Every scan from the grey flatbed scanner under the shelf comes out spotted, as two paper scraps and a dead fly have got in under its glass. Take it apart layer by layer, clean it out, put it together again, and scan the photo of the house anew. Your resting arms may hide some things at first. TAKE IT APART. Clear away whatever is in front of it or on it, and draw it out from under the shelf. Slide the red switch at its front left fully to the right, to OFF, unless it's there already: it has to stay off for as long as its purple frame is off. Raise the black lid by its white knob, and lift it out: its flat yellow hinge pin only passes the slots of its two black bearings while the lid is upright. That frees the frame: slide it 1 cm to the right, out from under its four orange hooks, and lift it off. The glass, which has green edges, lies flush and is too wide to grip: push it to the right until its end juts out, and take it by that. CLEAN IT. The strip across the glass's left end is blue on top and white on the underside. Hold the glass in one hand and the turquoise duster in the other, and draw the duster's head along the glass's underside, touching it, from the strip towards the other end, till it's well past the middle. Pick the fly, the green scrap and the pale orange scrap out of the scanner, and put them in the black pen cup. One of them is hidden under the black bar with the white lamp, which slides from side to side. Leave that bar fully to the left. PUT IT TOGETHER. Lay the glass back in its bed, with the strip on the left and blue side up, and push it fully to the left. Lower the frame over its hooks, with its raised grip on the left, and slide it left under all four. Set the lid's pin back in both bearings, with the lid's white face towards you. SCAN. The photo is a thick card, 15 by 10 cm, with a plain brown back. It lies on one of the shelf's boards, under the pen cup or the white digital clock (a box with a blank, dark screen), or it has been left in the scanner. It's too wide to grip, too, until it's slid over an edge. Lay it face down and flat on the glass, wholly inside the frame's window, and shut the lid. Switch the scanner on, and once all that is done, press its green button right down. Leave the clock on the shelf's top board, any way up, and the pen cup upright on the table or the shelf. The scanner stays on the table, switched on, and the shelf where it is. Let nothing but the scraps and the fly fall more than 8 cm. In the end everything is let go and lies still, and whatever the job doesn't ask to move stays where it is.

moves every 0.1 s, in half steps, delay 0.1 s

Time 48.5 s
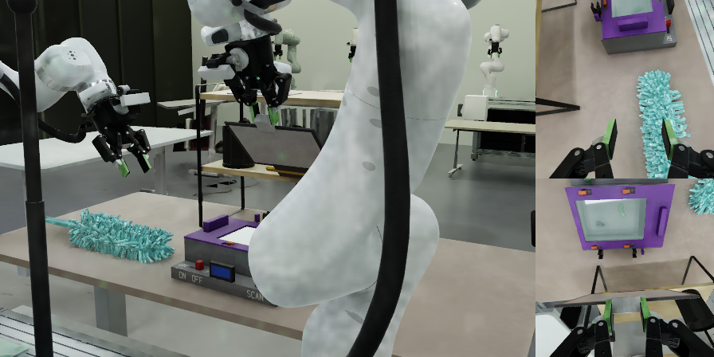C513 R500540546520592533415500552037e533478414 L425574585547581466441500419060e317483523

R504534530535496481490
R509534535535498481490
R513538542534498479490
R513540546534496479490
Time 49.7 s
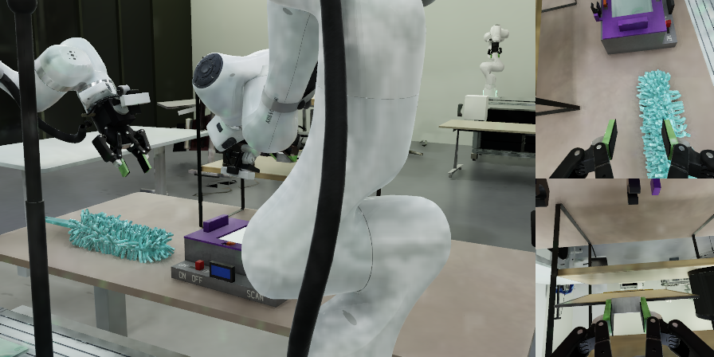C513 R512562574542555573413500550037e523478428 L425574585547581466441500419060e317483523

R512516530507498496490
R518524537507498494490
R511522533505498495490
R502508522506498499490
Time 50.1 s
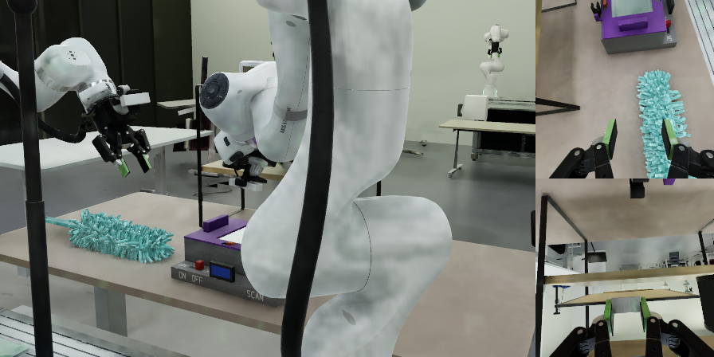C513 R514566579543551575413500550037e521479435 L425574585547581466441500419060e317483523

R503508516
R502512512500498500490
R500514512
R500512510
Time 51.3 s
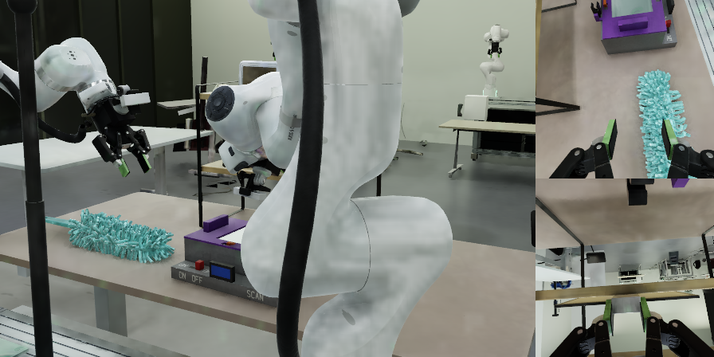C513 R516571583542551575413499549037e520480440 L425574585547581466441500419060e317483523

hold
hold
hold
R500500500500498500525 L500500500500500498527
R500500500500498500525 L500500500500500498527
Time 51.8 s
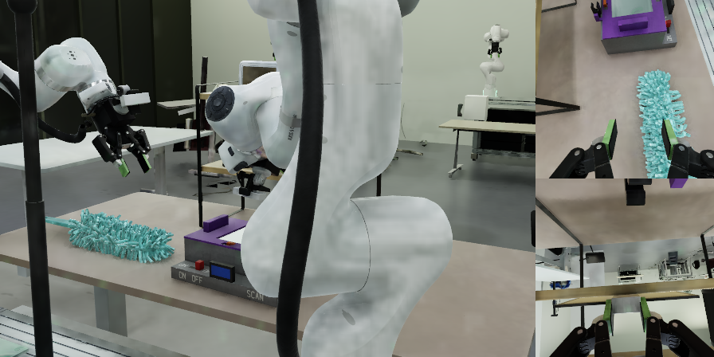C513 R516571583542551575413500549037e520480441 L425574585547581466441500419062e317483523

R502500500500500500525 L502500500500500500524
R500500498500502500524 L502500498500500500515
R491486473498502500515 L502500500500500500505
R479472449498504502506
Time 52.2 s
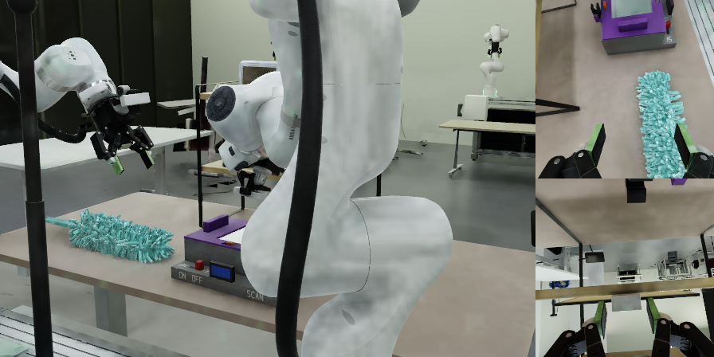C513 R515570582542551575413499549062e520480438 L425574584548581465441500419086e317483523

R478464441498504502500
R502476440492512512500
R523486440484520524500
R518486460487514515500
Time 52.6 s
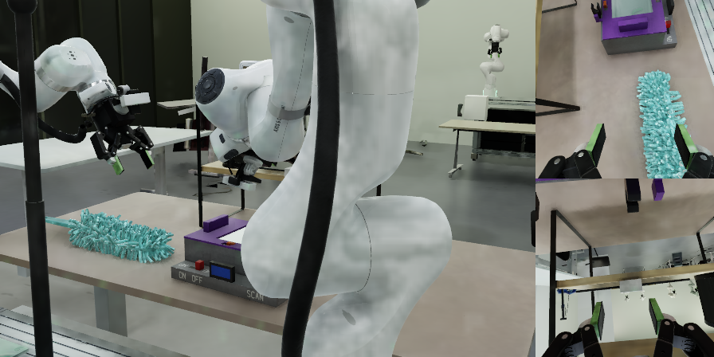C513 R515565570543559569418494557062e523478428 L425574585548581466441500419086e317483523

R519490462489514515500
R529504460486522521500
R539492451481524528500
R538486447483522528500
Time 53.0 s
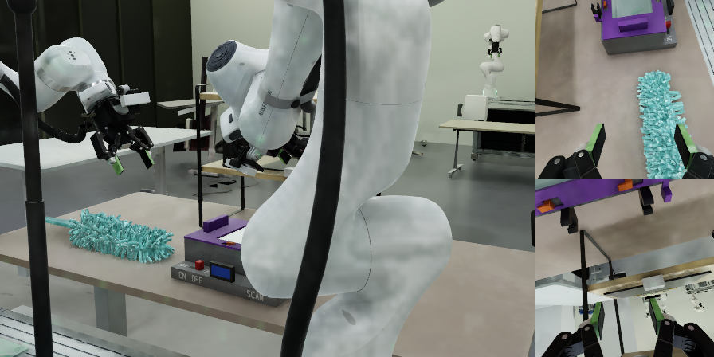C513 R521562562542571557429488569062e526477421 L425574585548581466441500419086e317483523

R530496455484520524500 L525500485
R525500462486516519500 L551500467500498498500
R522496469487514517500 L563500461
R522494467489514518500 L558502464
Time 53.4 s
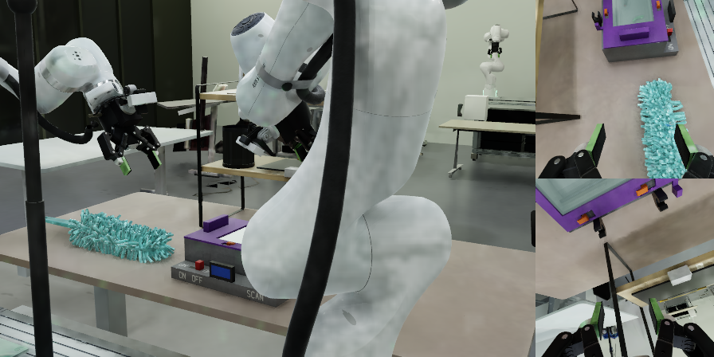C513 R527561554537582544441485579062e529478414 L434574579549580466442501419086e319483524

R521494465487516519500 L556498464498498498500
R522494467487516519500 L560498461
R522494469487514519500 L560502463500496500500
R522494467489514518500 L558500464
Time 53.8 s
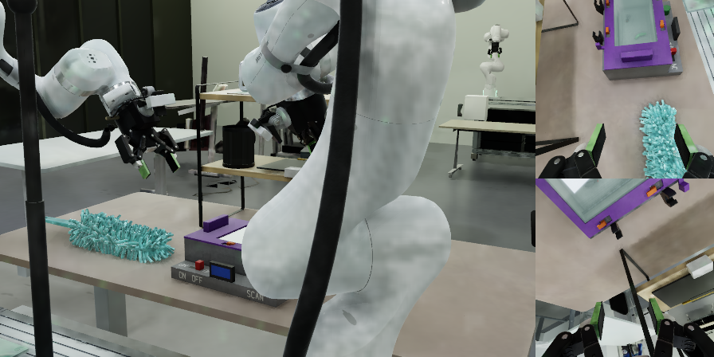C513 R532560548530589533453484587062e532478411 L445574572550580466443500418086e324482526

R522494467489514517500 L558498464500498498500
R522492467489516518500 L556506464
R522494469487516519500 L556516462498498498500
R524494469487514519500 L555518460
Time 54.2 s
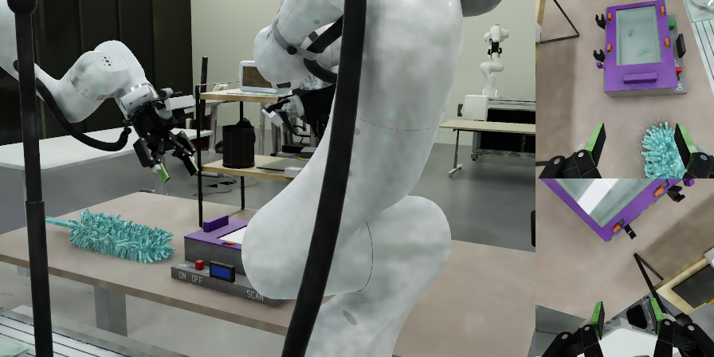C513 R537559541522595522466486593062e534479408 L457575564551579466444500417086e330480527

R522494469489514518500 L552524463
R522494467489516518500 L546532464
R524494469489514518500 L543538463
R513496483494506511500 L526520478
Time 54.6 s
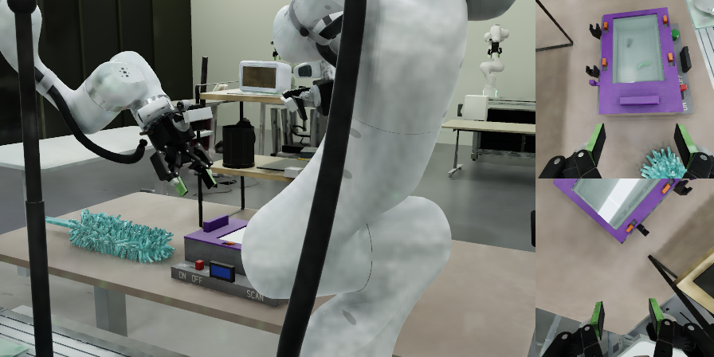C513 R542558534511599513479490597062e536479406 L466582556551579466444500417086e338479528

R514496481492510512500 L509502496
R516496470489516517500 L497492505
R525492471489514518500 L495496497
R513494485496506509500 L497498495
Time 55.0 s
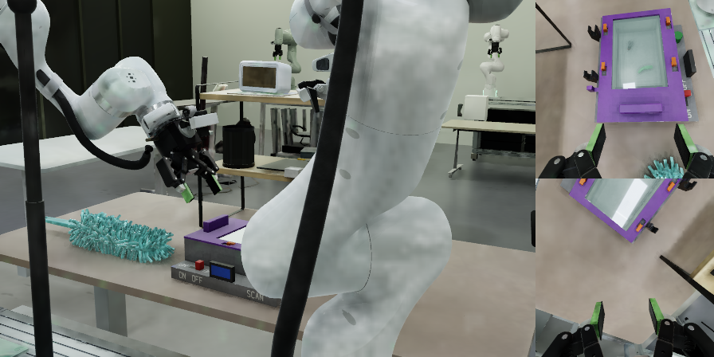C513 R546556529502600506489494599062e537479406 L468582556551579466444500417086e341479529

R505500487495504507500 L497498496
R507498486496506509500
R513496485494508509500
R510496488495506507500
